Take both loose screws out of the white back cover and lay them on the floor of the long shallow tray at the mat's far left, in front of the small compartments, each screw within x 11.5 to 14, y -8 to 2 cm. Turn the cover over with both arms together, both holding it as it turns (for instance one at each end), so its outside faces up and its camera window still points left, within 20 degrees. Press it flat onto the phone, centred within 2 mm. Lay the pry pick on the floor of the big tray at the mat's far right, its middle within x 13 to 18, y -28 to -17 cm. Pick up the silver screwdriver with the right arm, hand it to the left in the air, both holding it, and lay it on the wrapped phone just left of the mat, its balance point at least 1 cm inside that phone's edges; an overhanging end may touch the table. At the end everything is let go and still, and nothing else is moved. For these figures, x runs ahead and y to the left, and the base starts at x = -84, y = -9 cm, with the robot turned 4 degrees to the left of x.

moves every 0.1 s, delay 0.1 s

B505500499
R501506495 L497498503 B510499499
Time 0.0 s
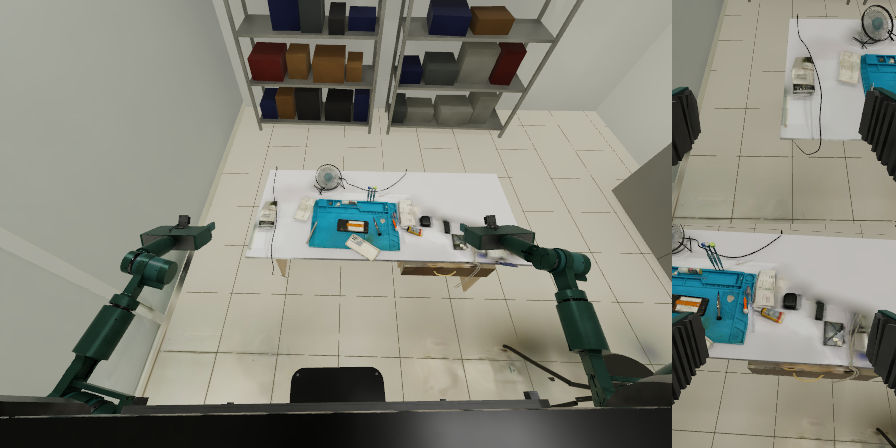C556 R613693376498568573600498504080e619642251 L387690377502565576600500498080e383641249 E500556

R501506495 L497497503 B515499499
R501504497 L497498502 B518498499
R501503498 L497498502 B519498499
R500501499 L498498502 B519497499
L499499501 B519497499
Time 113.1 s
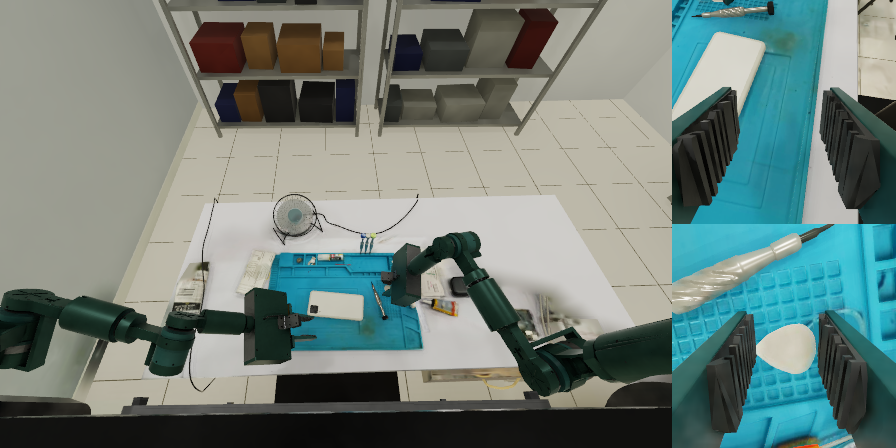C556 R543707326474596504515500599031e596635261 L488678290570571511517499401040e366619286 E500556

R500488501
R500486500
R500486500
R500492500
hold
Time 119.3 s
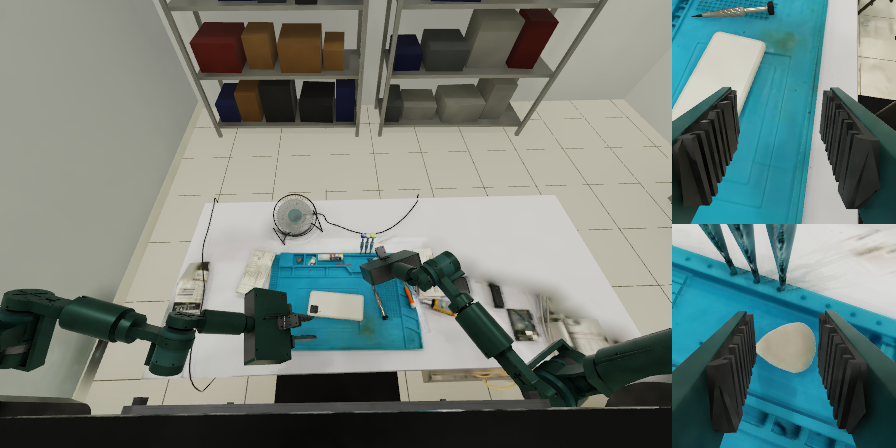C556 R535703350479580556594500535031e595636253 L488678290570571511517499401040e366619286 E500556

R500503500
hold
Re504501504
Re504501504
hold
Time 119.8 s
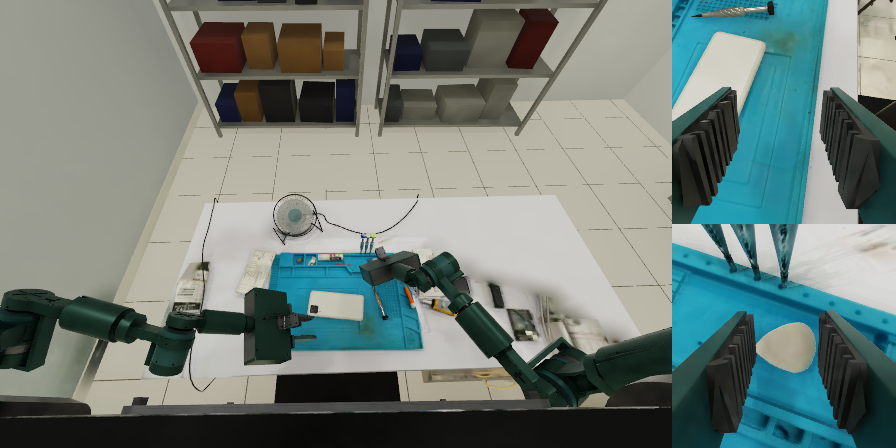C556 R535704350479580556594500535031e595636254 L488678290570571511517499401040e366619286 E500556

R501501500500500500514
hold
R500500500500500500496
R500500500500500500494
hold
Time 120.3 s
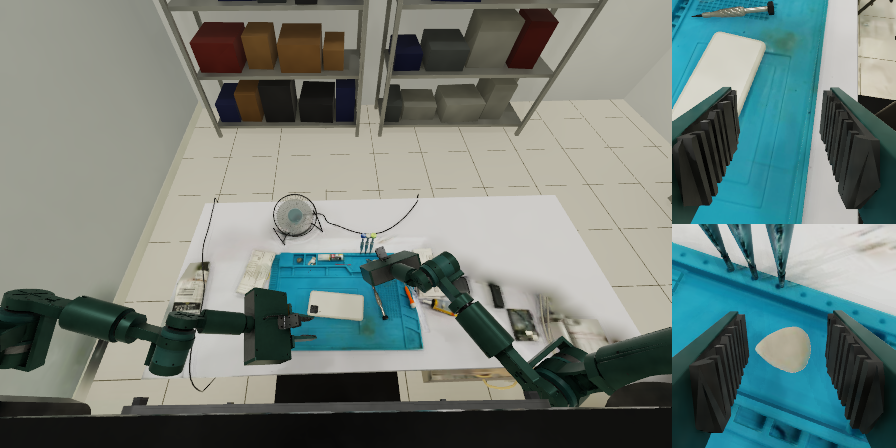C556 R535704350479580556594500535037e596636254 L488678290570571511517499401040e366619286 E500556

hold
hold
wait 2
R499497500
R499492500
R500489499
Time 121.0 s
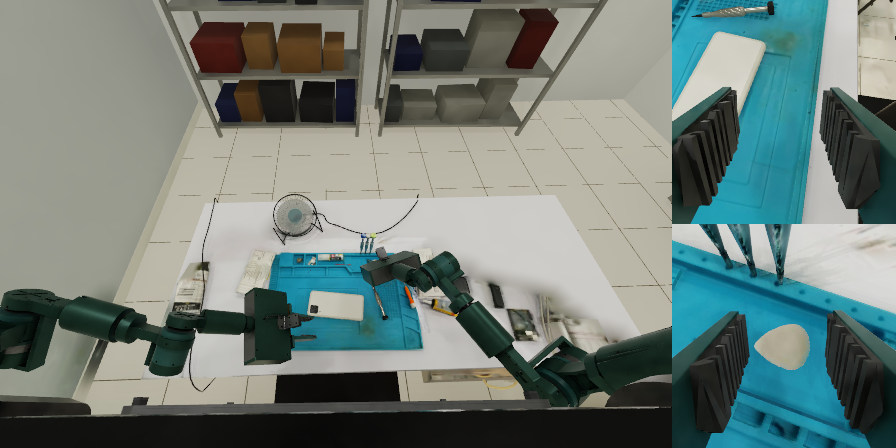C556 R535703350480580556594500535038e596636254 L488678290570571511517499401040e366619286 E500556

R501487498
R501487498
R500487498
R500487497
R501487497
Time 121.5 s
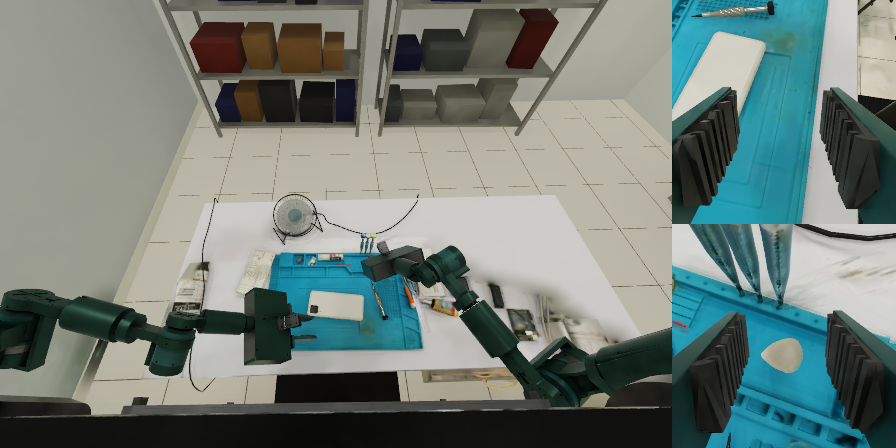C556 R535695350480580556594500535038e596636253 L488678290570571511517499401040e366619286 E500556

R501487498
R500493498
Re504501504
Re504501504
hold
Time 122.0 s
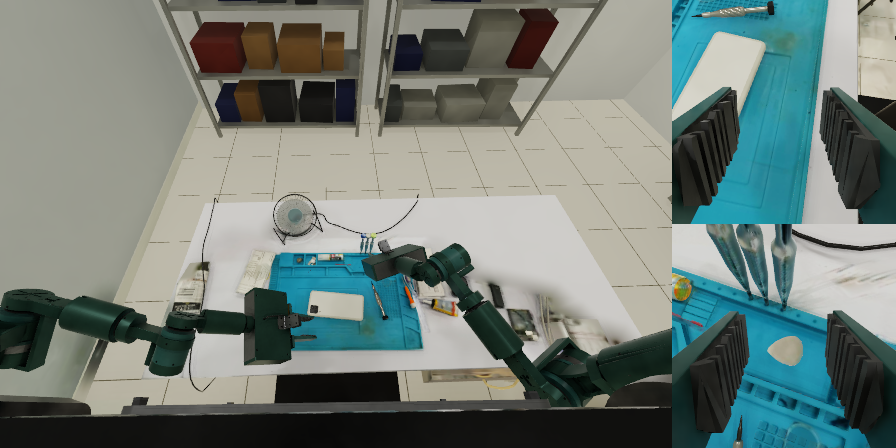C556 R536692348479580556594500535038e597636252 L488678290570571511517499401040e366619286 E500556

hold
hold
R500503495e501501495
R502508482502502500500e501502478
R504513466504503500500e503501457
R503515451505503501500e504498442
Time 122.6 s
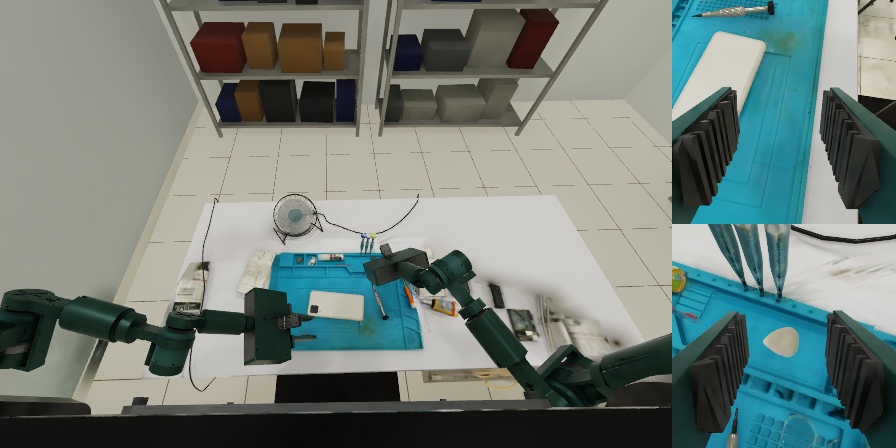C556 R537694342481578559595498533038e598636243 L488678290570571511517499401040e366619286 E500556

R502509445506503502500e504493435
R501504441506502502500e503487432
R499499445505501502500e503483439
R498496456504501502500e502484453
R499496474e501489472
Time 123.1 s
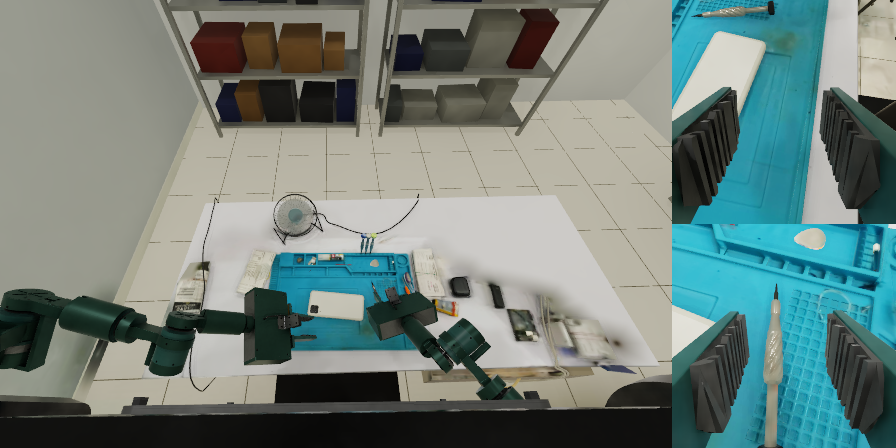C556 R538696317481571567596499529038e600632217 L488678290570571511517499401040e366619286 E500556

R500499489e501495489
R500500498
hold
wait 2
R500505500500500501495
R500510500500500501495
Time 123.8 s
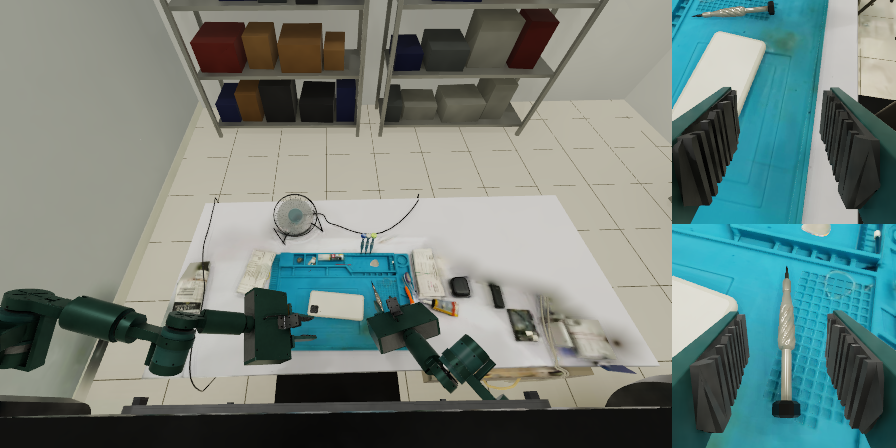C556 R537695312480570568596499529037e600629211 L488678290570571511517499401040e366619286 E500556

R500512501500500500490
R500511501500500500490
R500510501500500500493e508505509
R500510500e509505510
R501506501
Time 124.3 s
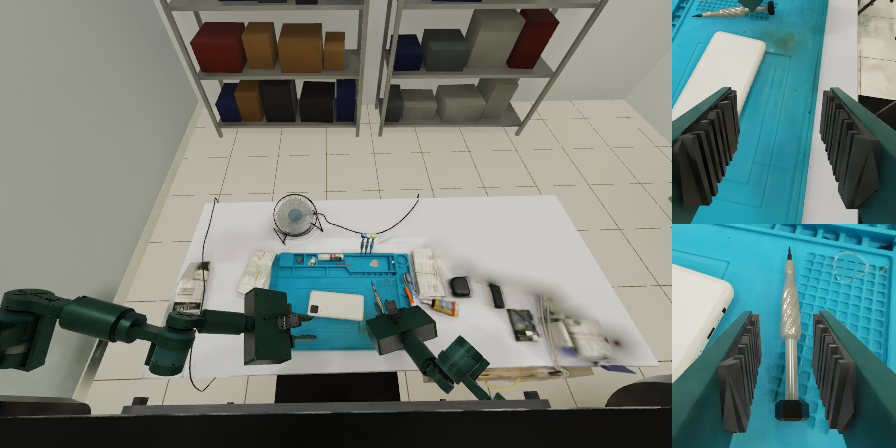C556 R537701312480571568596501528025e601630212 L488678290570571511517499401040e366619286 E500556

R500505500
R500507500
R500507500
R500503501
Re504502504
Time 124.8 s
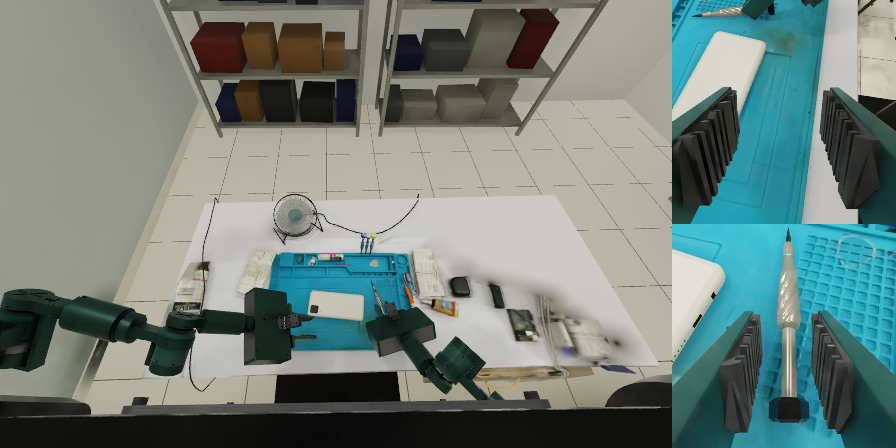C556 R537704312480571568596500529024e602631214 L488678290570571511517499401040e366619286 E500556

R500500500500500500495e505502504
R500501500500500500495
R500501500500500500490
R500500500500500500490
R500500500500500500492
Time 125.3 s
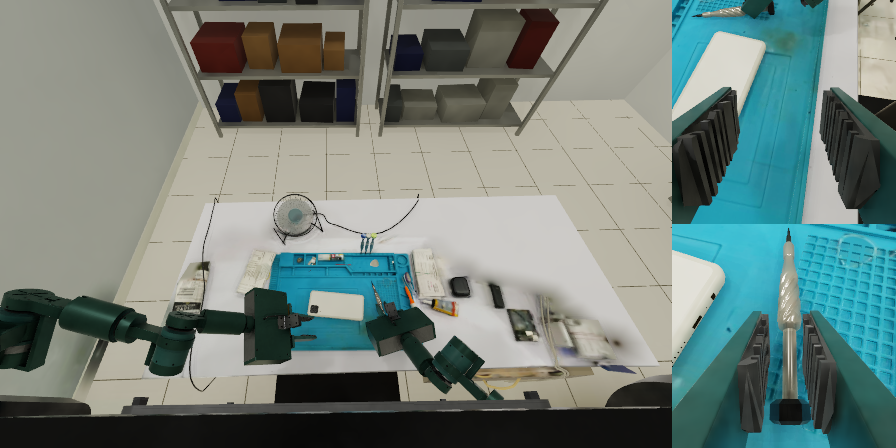C556 R537704312480571568596501528015e603631215 L488678290570571511517499401040e366619286 E500556

R500500500500500500494
R500501500500500500495
R500500500500500500495
R500500500500500500495
R500501500500500500495
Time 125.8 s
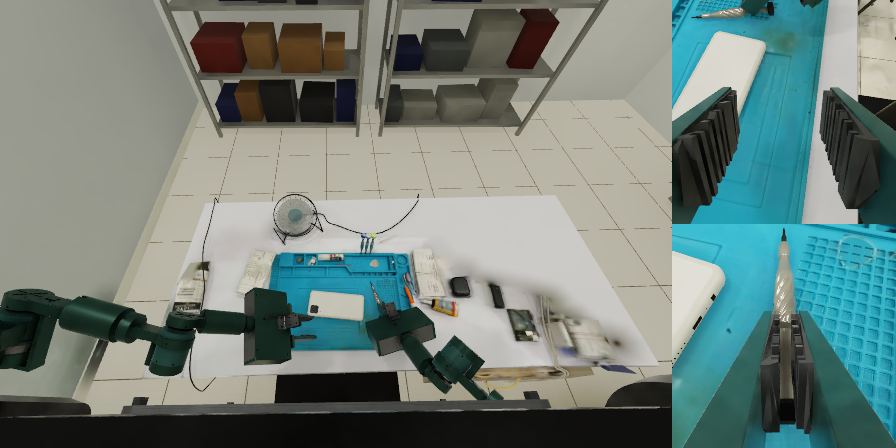C556 R537704312480571568596500528006e603631215 L488678290570571511517499401040e366619286 E500556

R500500500500500500495
R500496500500500500505
R500492500
R500489500
R500488500
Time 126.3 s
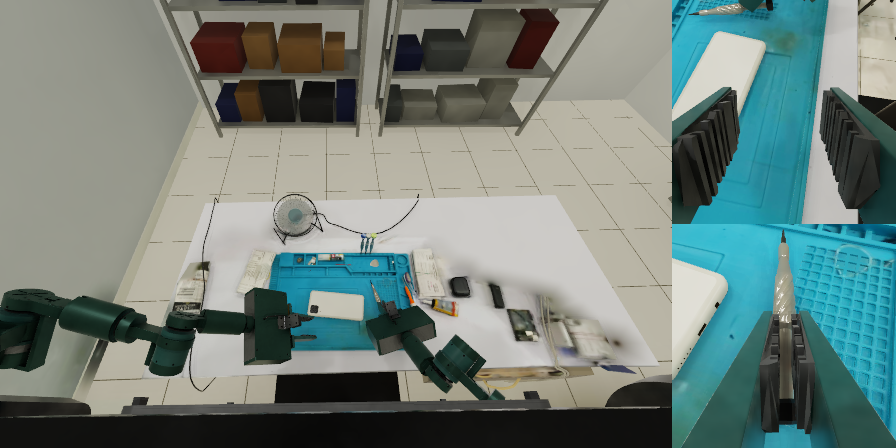C556 R537701312480570568596500528006e603632215 L488678290570571511517499401040e366619286 E500556

R500487500
R500492499e506502503
R500498499e506502504
hold
hold
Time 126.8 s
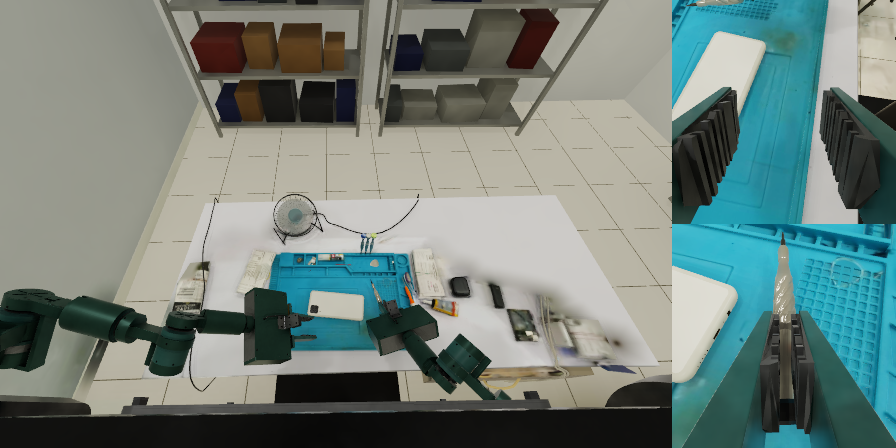C556 R537698311480571567596500529006e605632215 L488678290570571511517499401040e366619286 E500556

hold
hold
hold
hold
R498501500e500500500
R493501500500497500500e501502503
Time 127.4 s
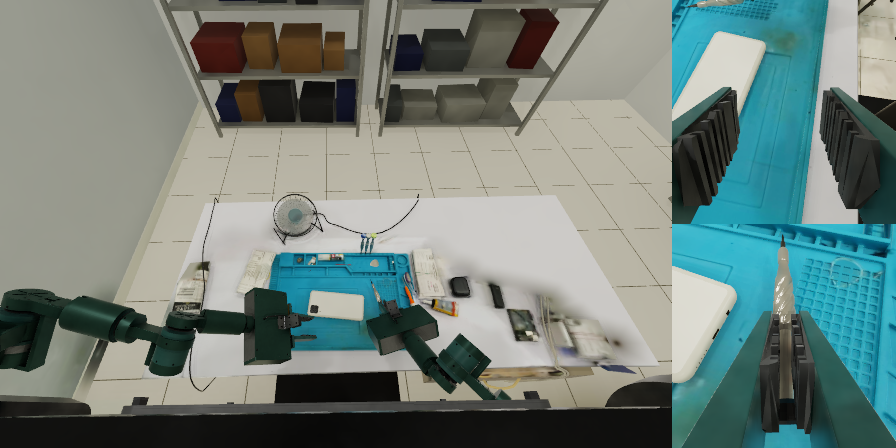C556 R537698311480571568596500528006e605632216 L488678290570571511517499401040e366619286 E500556

R487500499499494500500e504503508
R482500498499492501500e505505512
R477501497499489501500e506506516
R473501496498486501500e507506520
R470499495498484501500e507507524
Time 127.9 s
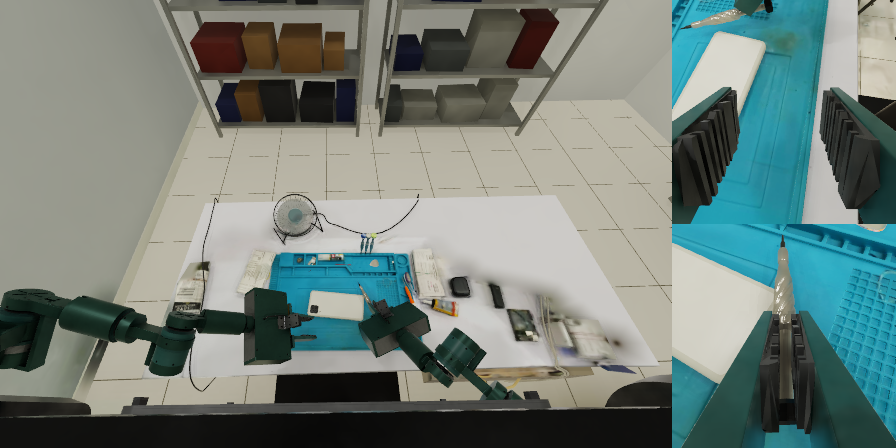C556 R528698310469572563590502543007e607634222 L488678290570571511517499401040e366619286 E500556

R468498492499483501500e508507527
R468498490499481501500e509506530
R470498489499479500500e509505533
R473497488499479500500e509504535
R475497487500478500500e510503537
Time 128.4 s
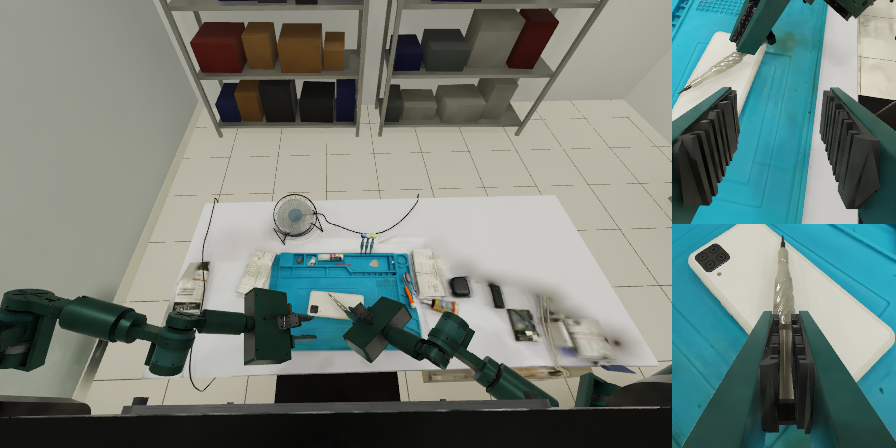C556 R510696304447573544567504574007e612637239 L488678290570571511517499401040e366619286 E500556

R479497487500477500500e510501538
R483496486500477500500e510499538
R487495487500478500500e510497538
R492495488501479500500e510495538
R496495489501480500500e510494535
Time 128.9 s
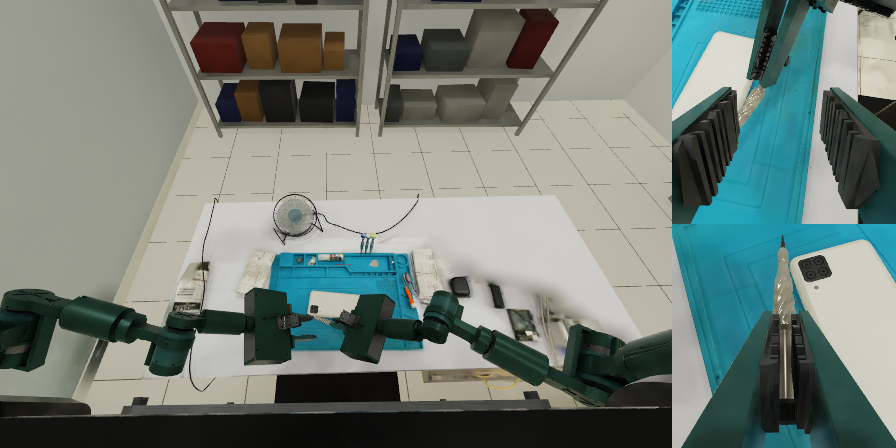C556 R502694296434572521534503594007e617636256 L488678290570571511517499401040e366619286 E500556

R499494491501481500500e510492535
R501493494501483501500e510491533
R503493495501484501500e509490530
R505494497501485501500e509490528
R506493499501487501500e508490525
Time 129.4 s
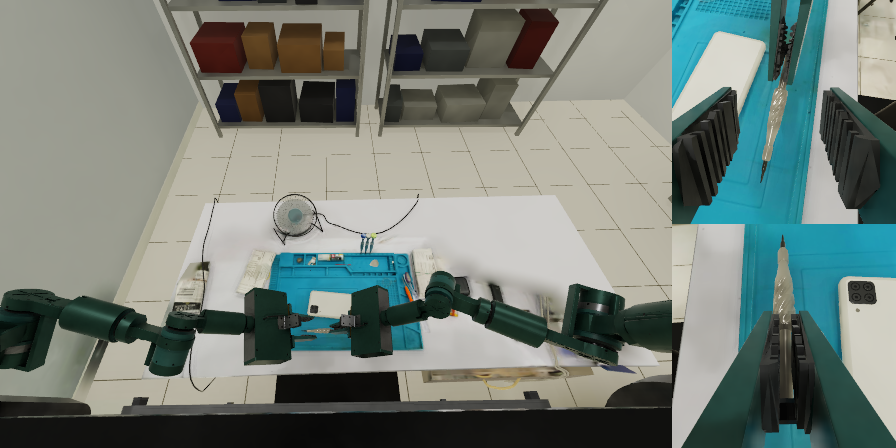C556 R502691292430572500500501600007e622632273 L488678290570571511517499401040e366619286 E500556

R507493501501490501500e508490522
R506494501500492501500e506492518
R505495502500493501500e504493514
R503496502500495501500e503495510
R502498501e502497506
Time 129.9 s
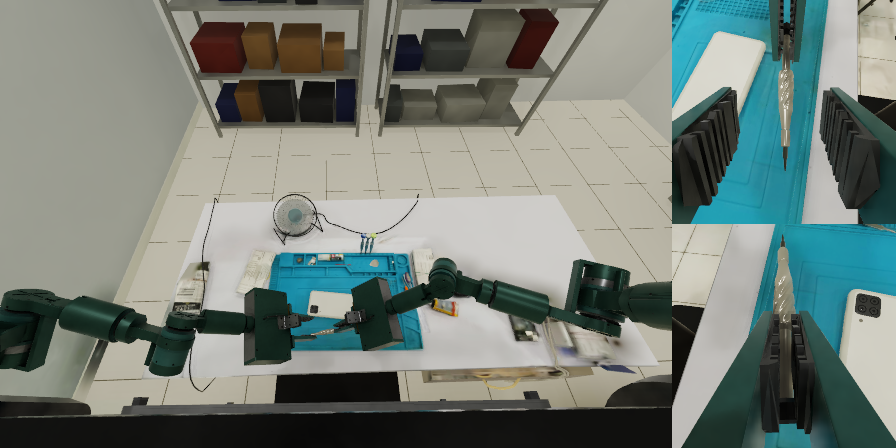C556 R504688292430570489484500599006e625627283 L488678290570571511517499401040e366619286 E500556

Re501499502
hold
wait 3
L503504500
L506508500
L507509500
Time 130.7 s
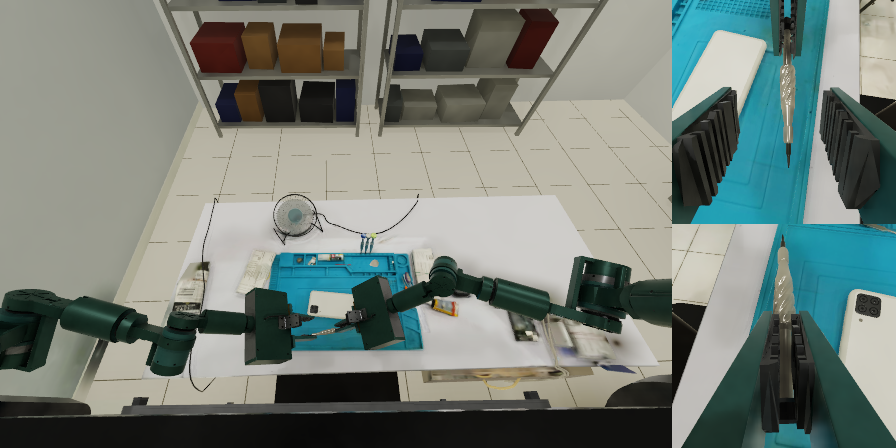C556 R505688292430570488482500598006e626627284 L489679290569571512517500401040e366619285 E500556

L504505500
L504505500
L505506500
L505506500
L505505500
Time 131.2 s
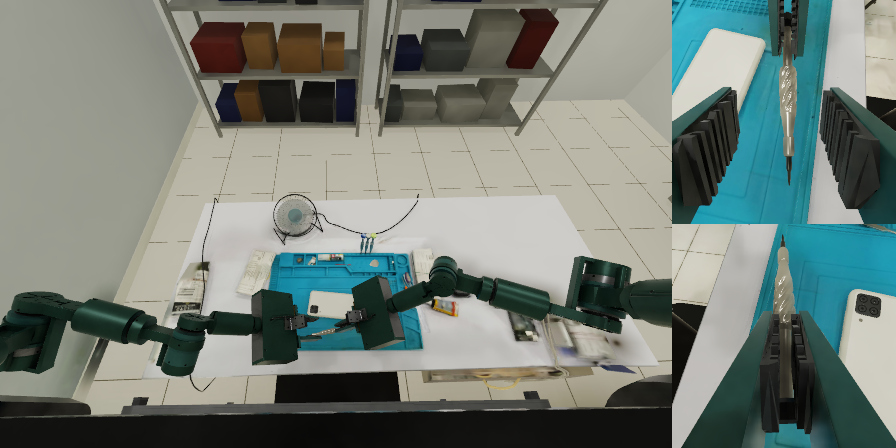C556 R505688292430570488482500598006e626627284 L492683291569571512517500401040e369621285 E500556

L505505500
L504505500
L504504500
L503503500
L502503500
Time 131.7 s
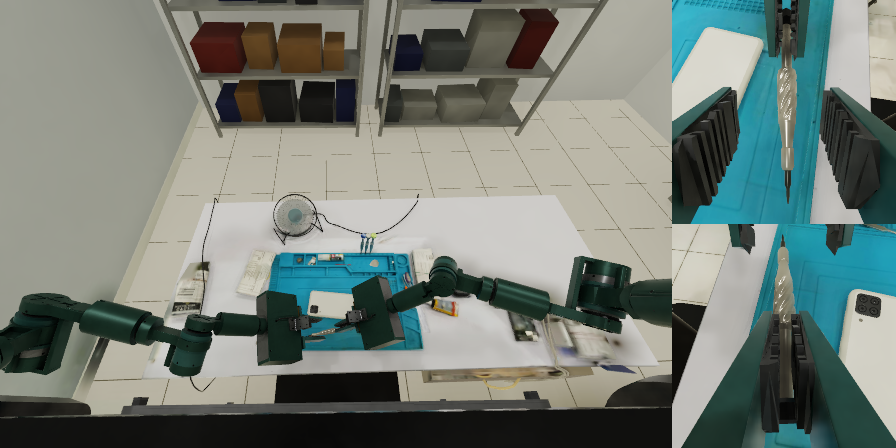C556 R505688292430570488482500598006e626627284 L494685291569571512517500401040e371622284 E500556

L502503500
L503503500
L503503500
L503503500
L503503501
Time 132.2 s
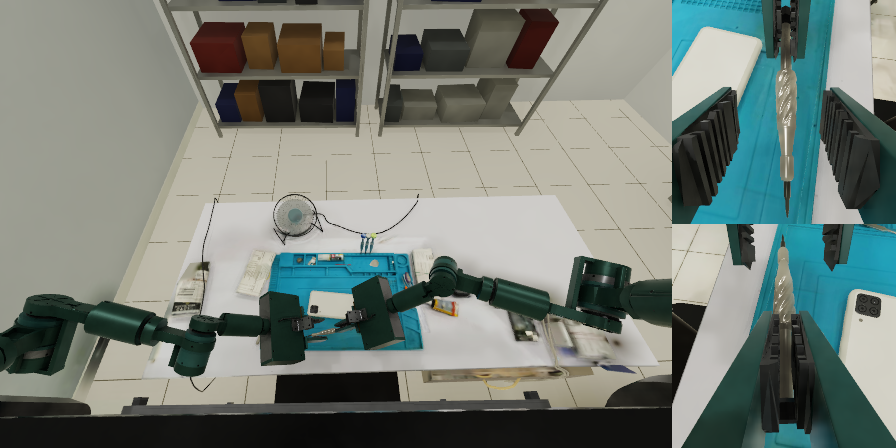C556 R505688292430570488482500598006e626627284 L495686291569571512517500401040e373623284 E500556

L502502500
L501501500
L502502501
L503503501
L503503500
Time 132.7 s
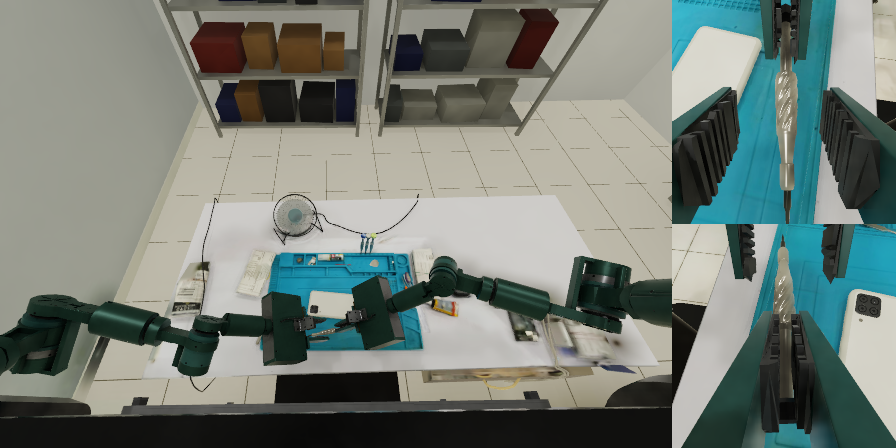C556 R505688292430570488482500598006e626627284 L496687291569571512517500401040e374623284 E500556

L503503500
L502502500
hold
hold
L500500500500500500495
L500500500500500500495
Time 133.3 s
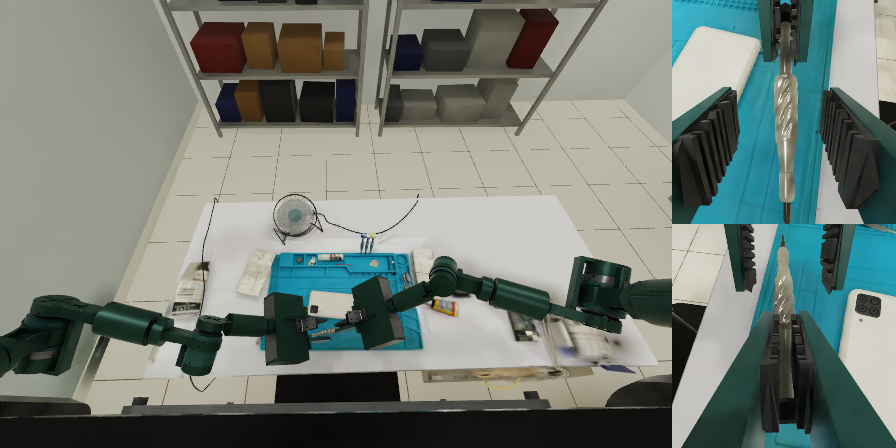C556 R505688292430570488482500598006e626627284 L497688291569571512517500401039e375623284 E500556

L500501500500500500490
L500501500500500500490
L500500500500500500490
L500500500500500500490
L500500500500500500490
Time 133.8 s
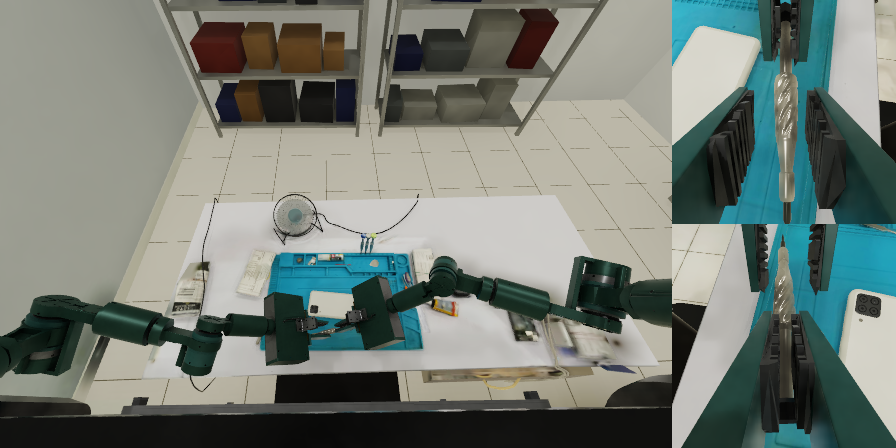C556 R505688292430570488482500598006e626627284 L497688291569571512517500401021e375623284 E500556

L500500500500500500490
L500500500500500500491
L500501500500500500493
L500501500500500500494
L500500500500500500495
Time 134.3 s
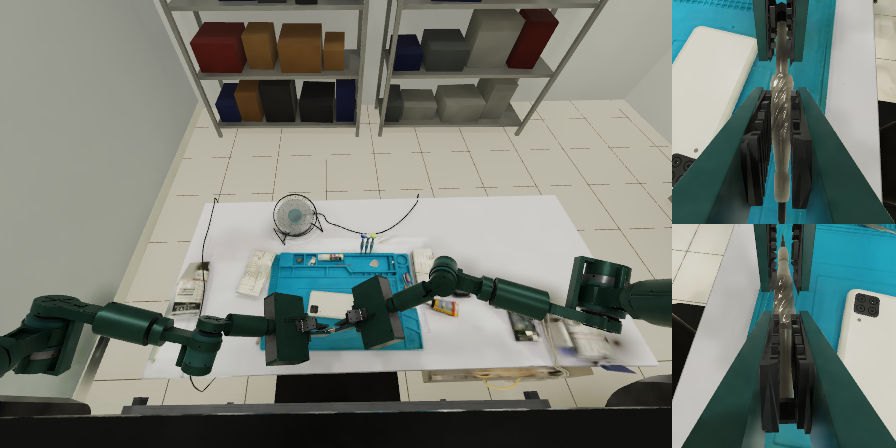C556 R505688292430570488483500598007e626627284 L497688291569571511517500401009e375623284 E500556

L500500500500500500495
L500500500500500500495
L500501500500500500505
hold
hold
hold
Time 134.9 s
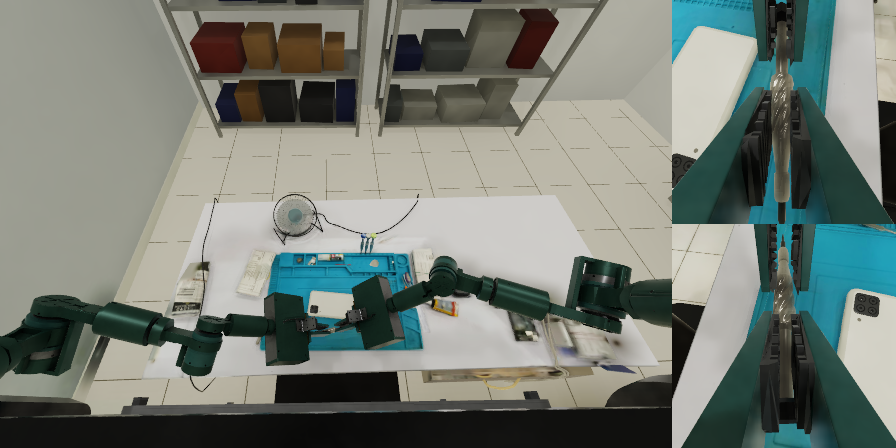C556 R505688292430570488483499598007e626627284 L497688291569571511517500401009e375623284 E500556

R500501500500500500530
R500501500500500500530
R500500500500500500522
R500500500500500500511
hold
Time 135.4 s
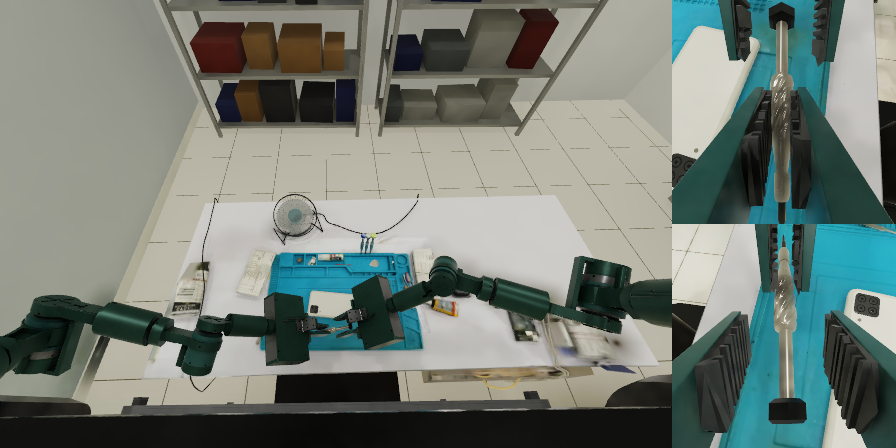C556 R505688292430570488483500598036e626627284 L497688291569571511517500401009e375623284 E500556

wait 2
R500496500
R500492500
R504490501
R508491502
R509491502
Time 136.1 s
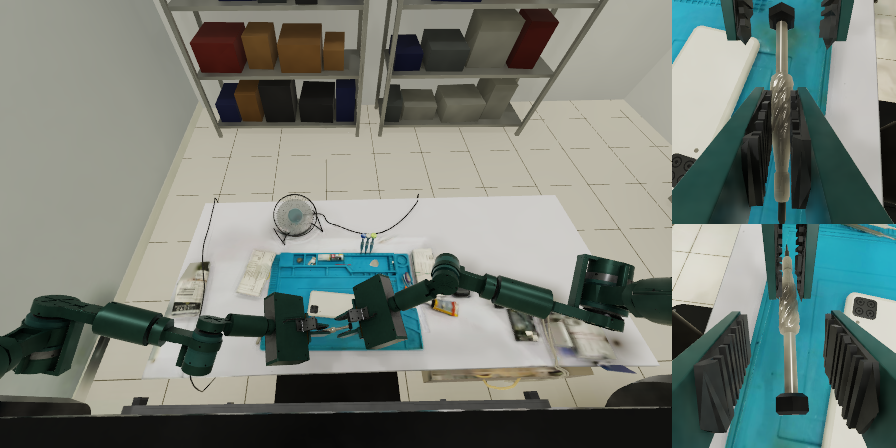C556 R506685292430570487482500598036e627626285 L497688291569571512517500401009e375623284 E500556

R509490502
R510489502
R510490502
R507493502
R503497501
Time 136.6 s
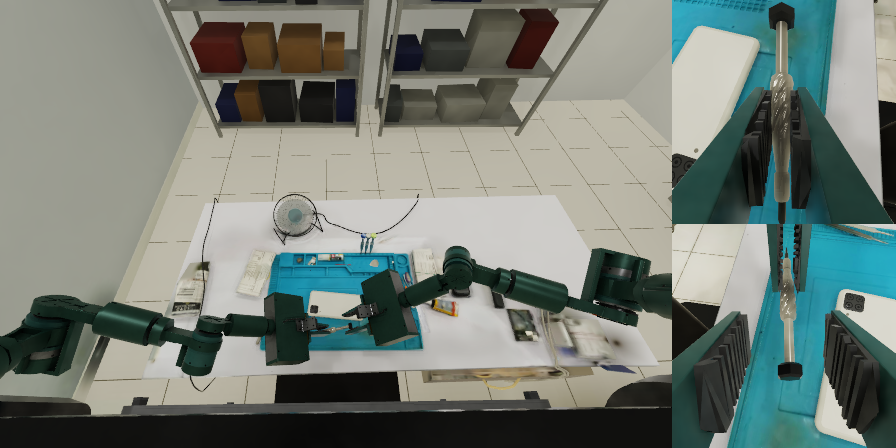C556 R511679293430570488482500598036e632624287 L497688291569571511517500401009e375623284 E500556

hold
hold
hold
L495501508500497499500e495501496
L482504529499489499500e484501488
L461508553498481499500e472501480
